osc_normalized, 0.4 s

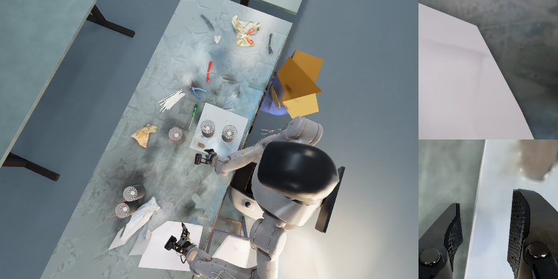R 395 -17 17, 53 -19 -83, 22 -91 35, 30. L 374 504 149, 75 -13 -65, -17 -98 0, 120. Camera 319 90 1424, 7 -14 -99, -92 -39 -1

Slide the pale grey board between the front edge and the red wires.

[-0.076, -0.006, 0.001, -0.002, -0.003, -0.002, 0.57, 0.000, 0.000, 0.000, 0.000, 0.000, 0.000, -1.00]
